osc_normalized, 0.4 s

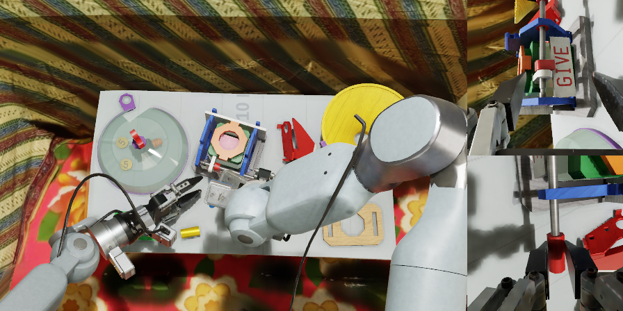R 407 -45 72, 41 -8 -91, 88 -21 42, 16. L 390 92 62, 60 -77 -22, -26 7 -96, 61. Camera 117 -5 1316, 27 2 -96, 7 -100 0

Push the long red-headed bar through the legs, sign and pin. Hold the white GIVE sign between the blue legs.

[0.016, 0.061, 0.001, 0.000, 0.000, 0.000, 1.00, -0.001, 0.000, -0.004, 0.000, 0.000, 0.000, -0.22]
